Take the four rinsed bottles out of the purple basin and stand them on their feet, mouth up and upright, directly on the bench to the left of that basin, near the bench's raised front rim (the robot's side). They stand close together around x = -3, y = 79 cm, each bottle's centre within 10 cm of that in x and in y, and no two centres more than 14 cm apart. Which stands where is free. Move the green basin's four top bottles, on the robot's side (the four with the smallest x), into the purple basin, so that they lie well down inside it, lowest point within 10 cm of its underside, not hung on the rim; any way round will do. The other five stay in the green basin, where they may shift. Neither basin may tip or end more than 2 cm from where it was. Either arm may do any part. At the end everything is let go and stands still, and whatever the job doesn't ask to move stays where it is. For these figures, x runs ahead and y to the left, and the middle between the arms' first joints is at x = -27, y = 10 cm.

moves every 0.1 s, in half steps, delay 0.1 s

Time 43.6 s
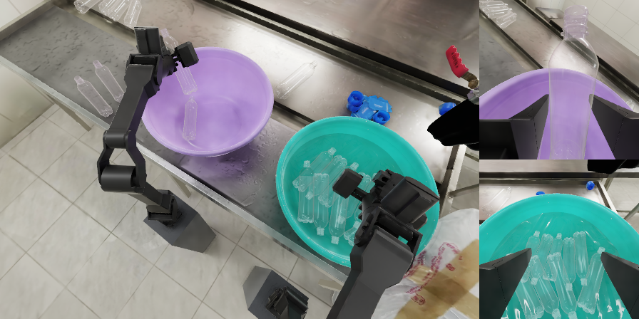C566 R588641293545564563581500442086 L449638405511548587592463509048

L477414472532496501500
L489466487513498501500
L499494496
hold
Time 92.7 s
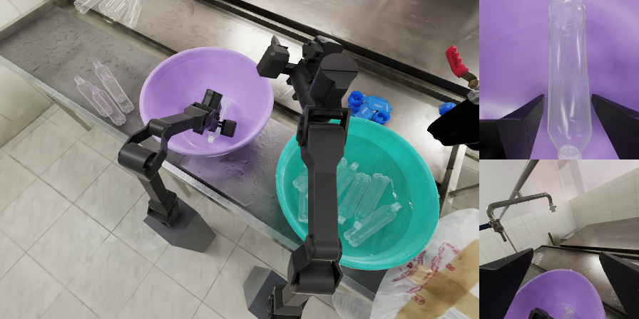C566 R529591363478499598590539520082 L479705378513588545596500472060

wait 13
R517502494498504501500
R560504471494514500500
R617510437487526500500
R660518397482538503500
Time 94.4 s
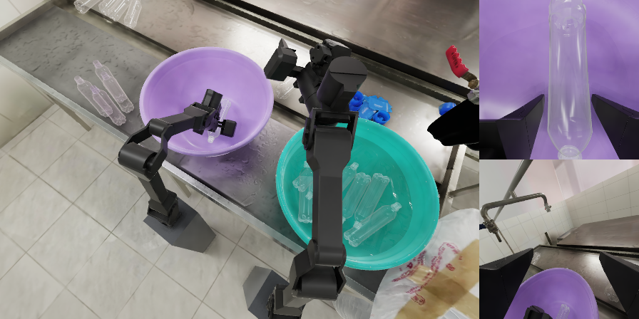C566 R537592359484503599591540514082 L479705378513588545596500472060

R676530361480546503500
R671544331477552507500
R651556311478552508500
R619566306478552510500
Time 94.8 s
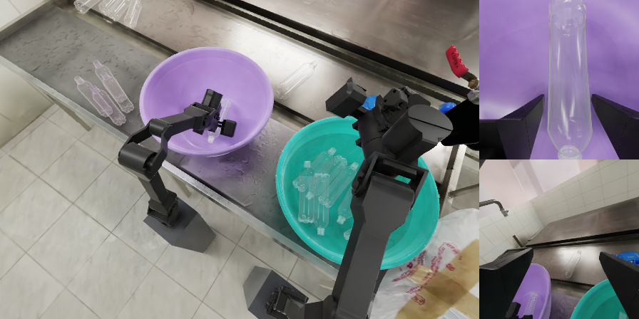C566 R572598330516517597588542478082 L479705378513588545596500472060

R589570317481548511500
R556568342483542513500
R531556379489532511500
R513536427494518507500
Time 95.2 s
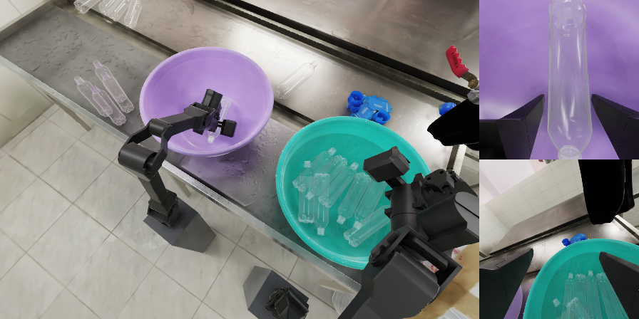C566 R589611295544531585573544447082 L479705378513588545596500472060

R506514470497508503500
R500502496
hold
hold
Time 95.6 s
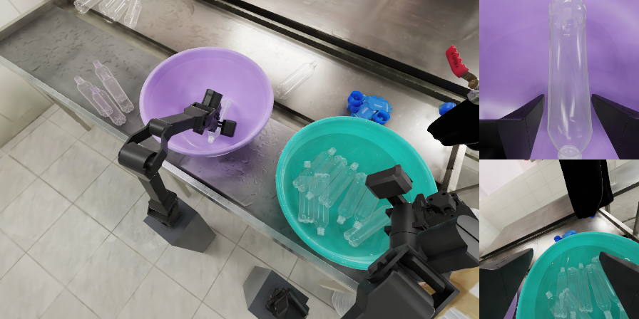C566 R590614288547533582569544442082 L479705378513588545596500472060

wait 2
R510502486499506496500
R539514449491520488500
R570530397480540482500
R584542353471556479500
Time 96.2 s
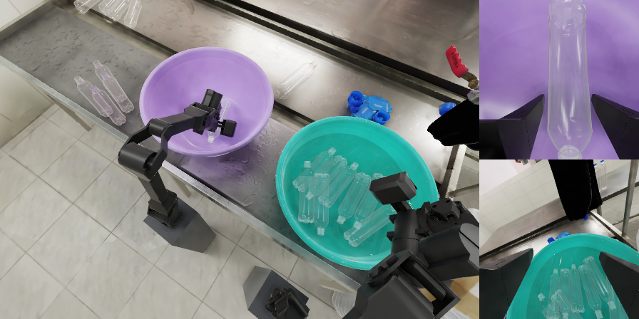C566 R595616282556534575565539434082 L479705378513588545596500472060

R575548324464564479500
R557550312461566482500
R533548321462562489500
R512540356467550493500
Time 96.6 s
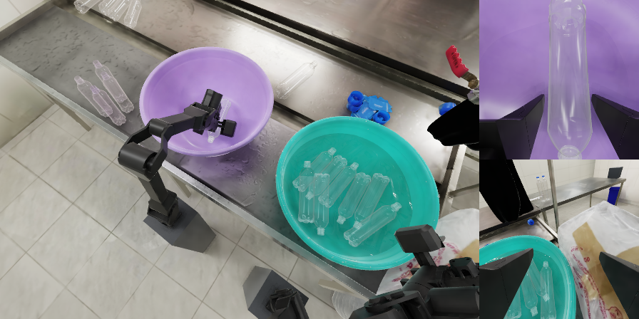C566 R609625247585538535533512406082 L479705378513588545596500472060

R500526410478530498500
R499510464491512499500
R500502494
hold
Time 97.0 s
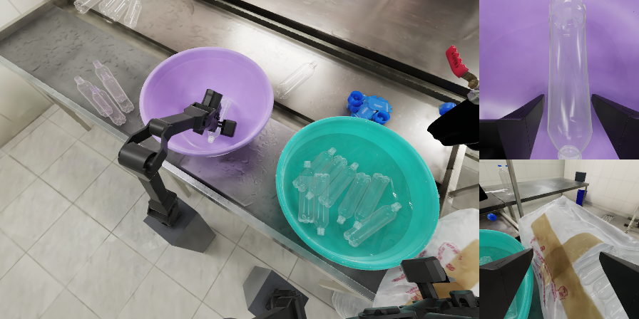C566 R610629231591539514516498401082 L479705378513588545596500472060

hold
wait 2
L509482507506498498500
L538428533520492490500
L574358554536486478500
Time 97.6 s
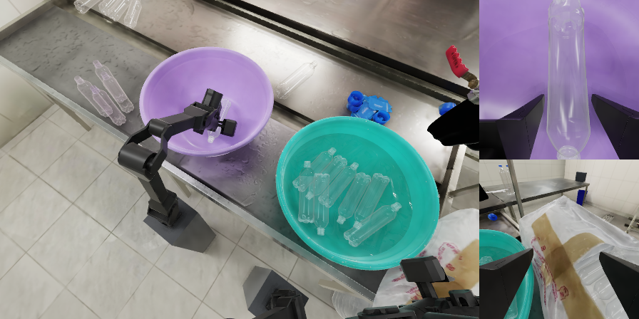C566 R610629231591539514516498401082 L481703380514587547596500473060

L603286557548482463500
L612234537553480448500
L605204501553480437500
L581204465546482429500
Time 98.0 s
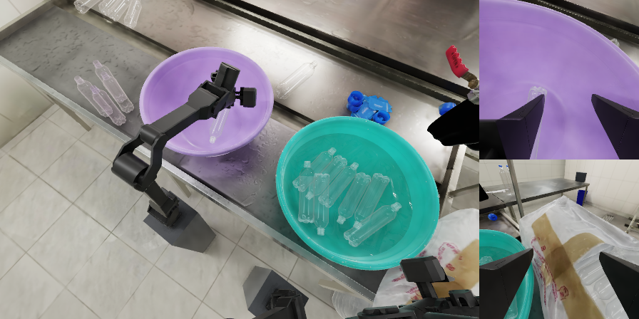C566 R610629231591539514516498401082 L501660390526561575596480482060

L553232442538488430500
L525288437527492441500
L507370455516496462500
L500448478505498485500
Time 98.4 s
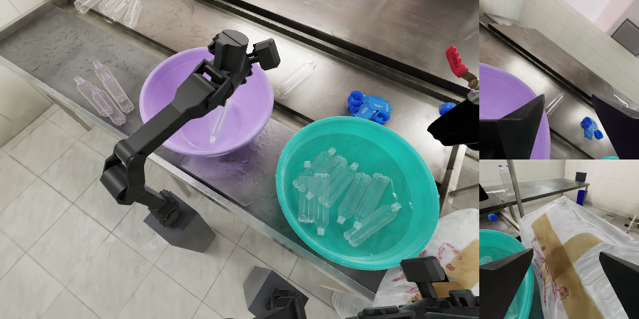C566 R610629231591539514516498401082 L512611381538526589582445481060

L499492498
hold
hold
hold
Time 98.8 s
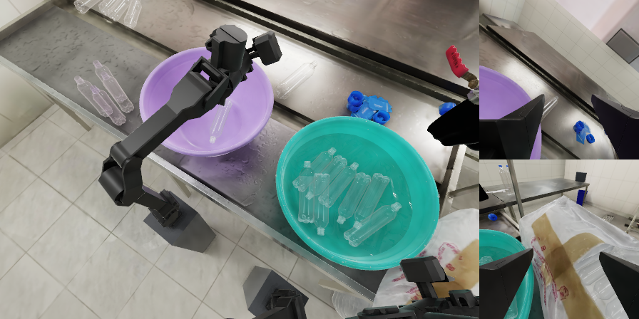C566 R610629231591539514516498401082 L512607379538524589580443481060

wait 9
L516508496496504500500
L555532486485510501500
L607568466472520504500
L652604438458526507500
L675632404448530515500
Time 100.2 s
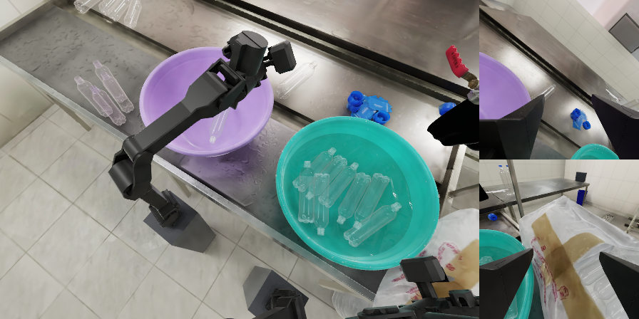C566 R610629231591539514516498401082 L526616374545536582580442482060

L680654366445530523500
L666666328445528529500
L640672304448522537500
L602666295455518540500
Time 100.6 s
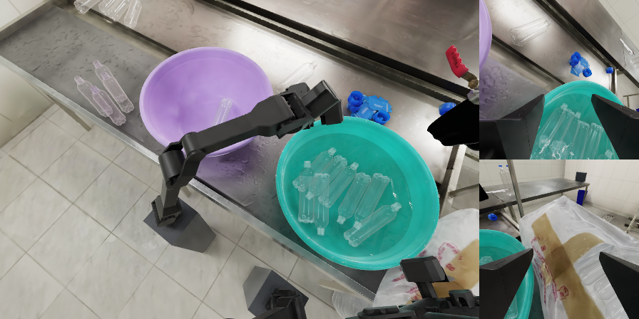C566 R610629231591539514516498401082 L560648345548570552586451486060

L564650301466514541500
L534624325475510535500
L513592365485506527500
L502556420492502518500
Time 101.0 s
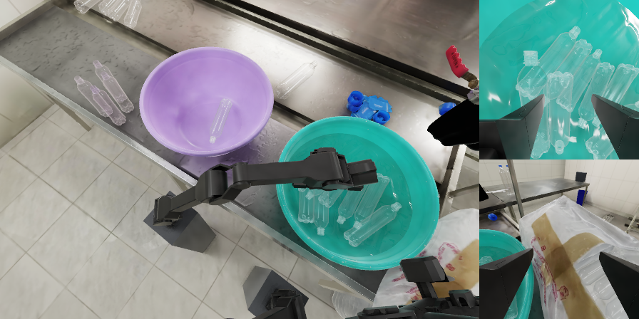C566 R610630231591539514516498401082 L571676307530590531595472486060

L499522470496500508500
hold
hold
hold
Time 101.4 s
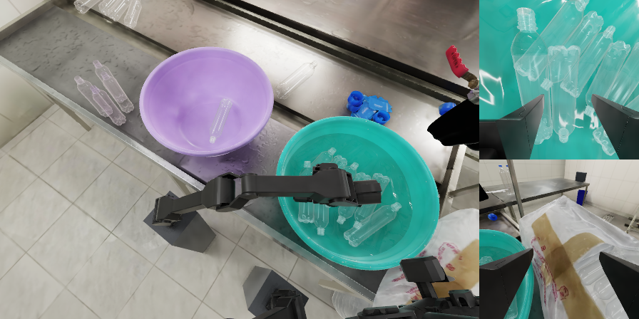C566 R610630231591539514516498401082 L571681301525592529597478486060

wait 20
L504510505497502499495
L510520509493502498495
L511524511490502497500
L508522510491502499500
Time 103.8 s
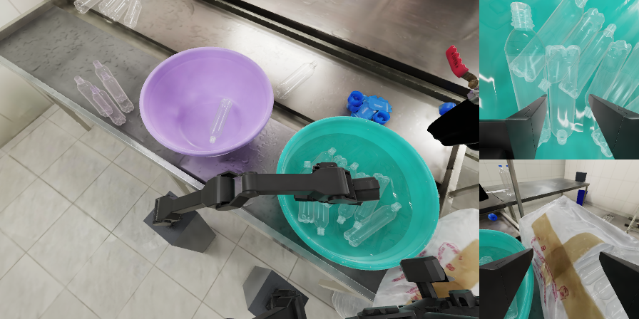C566 R610630231591539514516498401082 L572683302527593526596476487054

L507518508493502498500
L504510505
L504512505
L503514503
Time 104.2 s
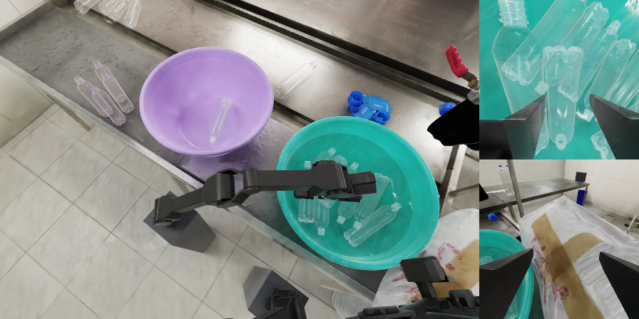C566 R610630231591539514516498401082 L573686303528593522596474487054

L503518503
L504518505
L503516503
L501516504
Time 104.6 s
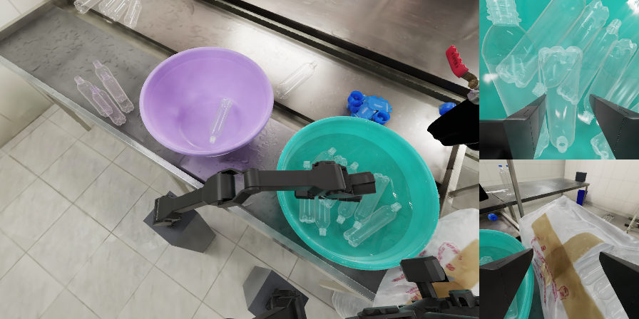C566 R610630231591539514516498401082 L575687303529593522595473487054

L500516504
L500518504
L501518502
L499518503
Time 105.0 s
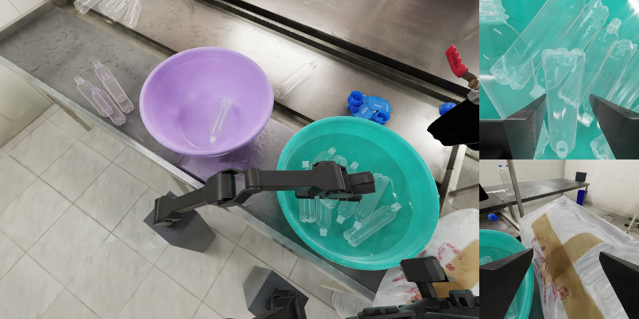C566 R610630231591539514516498401082 L575689304529593522595473487054

L501514502
L501508504
L503508503
L503512501
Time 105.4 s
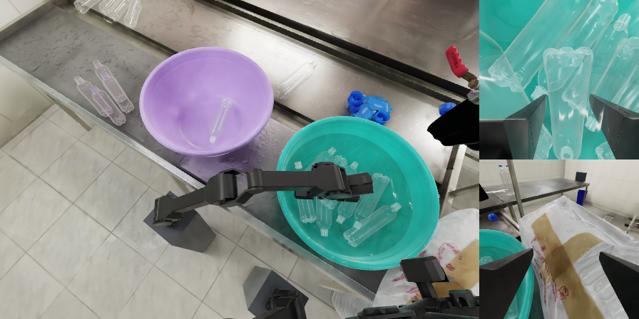C566 R610630231591539514516498401082 L575692304528593522596474487054

L503510503
L501510504
L501508502
L500504500500500500495
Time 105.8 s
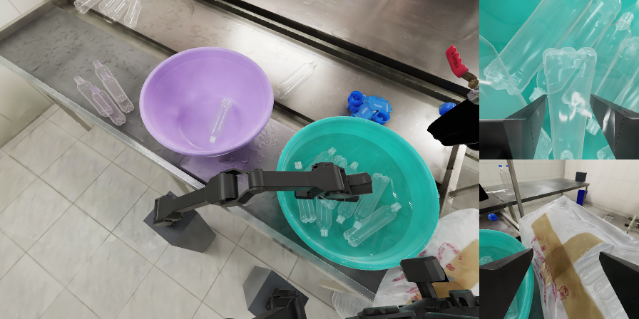C566 R610630231591539514516498401082 L576694305528593522596474487054

L500502500500500500495
L498502501500500500492
L500500500500500500495
L500500500500500500492
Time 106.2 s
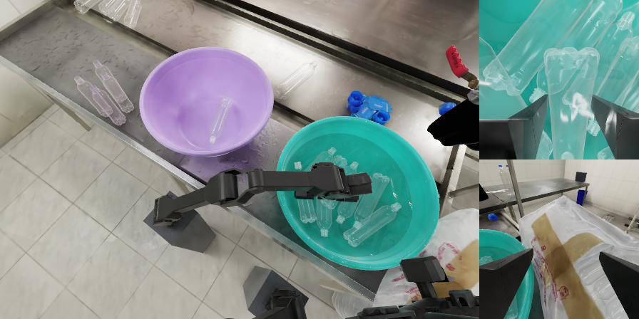C566 R610630231591539514516498401082 L576694305528593522596474487050

L500502500500500500492
L498502501500500500495
L500500500500500500506
hold
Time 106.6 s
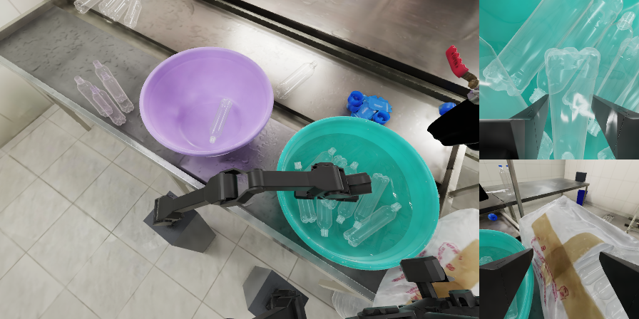C566 R610630231591539514516498401082 L576694305528593522596474488048

hold
hold
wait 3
L508444540499500485500
L509318625504498454500
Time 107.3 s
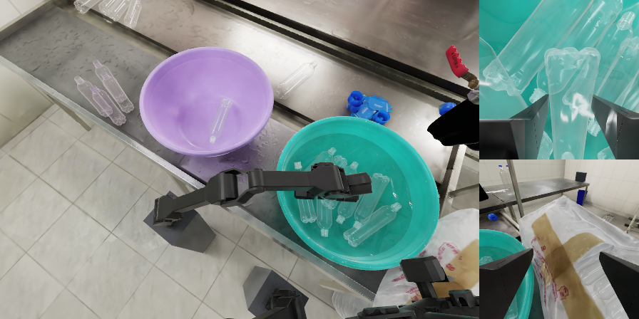C566 R610630231591539514516498401082 L576693305529593522596473487048

L483206692516498428500
L477292631515498449500
L471368575514498469500
L487450522505502490500
